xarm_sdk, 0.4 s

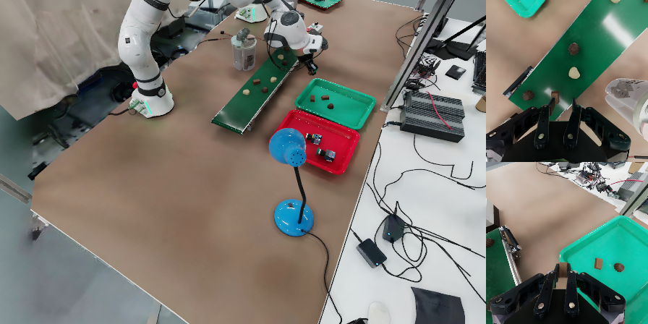R 601 -32 101, 28 45 -85, 80 -60 -5, 21. L 373 124 120, 0 -1 -100, -75 -66 1, 42. Camera 851 -1154 861, -30 50 -81, 87 49 -2
right.set_servo_cartesian([600.7, -32.1, 100.6, -176.7, -31.9, 51.6])
right.set_gripper_position(199)
left.set_servo_cartesian([373.2, 123.6, 120.4, 179.3, -0.5, -48.9])
left.set_gripper_position(406)

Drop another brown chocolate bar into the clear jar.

right.set_servo_cartesian([476.6, -26.4, 136.0, -172.1, -27.1, 61.3])
right.set_gripper_position(0)
left.set_servo_cartesian([391.7, 145.7, 109.3, 180.1, 0.1, -47.5])
left.set_gripper_position(401)
